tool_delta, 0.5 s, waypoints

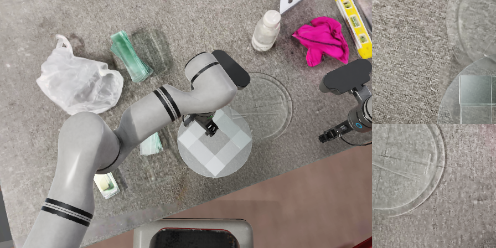R 342 808 167, 0 100 0, 91 0 41, 47. L 20 843 201, -1 100 0, 70 0 -71, 47. Camera 880, -2 97 23, 100 2 0

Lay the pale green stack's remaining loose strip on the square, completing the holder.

R500500500500500500500 L415427462499500434505
